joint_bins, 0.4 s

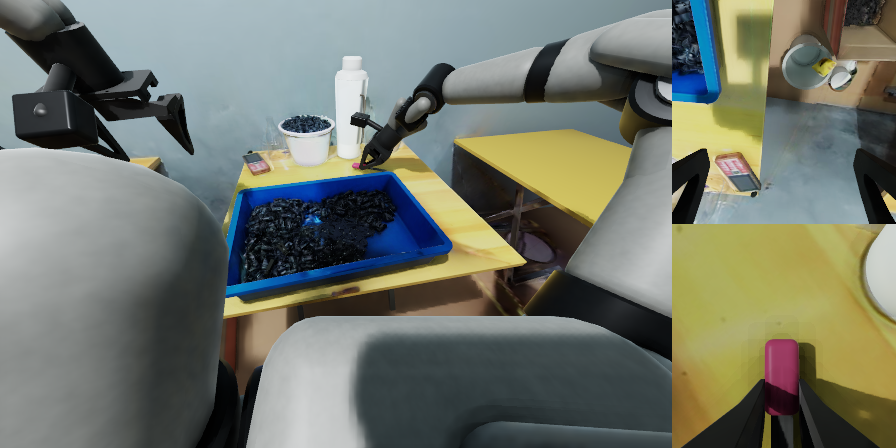R joints 36 168 71 -92 111 32 -40, 598 -24 523, 21 51 -83, 92 -39 0, 20. L joints -55 112 -22 -114 18 -73 -87, 348 340 679, 18 2 -98, -29 96 -3, 89. Torso joints 80. Base. Camera 63 60 806, 70 0 -71, 0 -100 0

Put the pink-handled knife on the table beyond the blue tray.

139 126 137 131 122 132 131 0 128 128 128 128 128 128 128 252 128 128 128 128
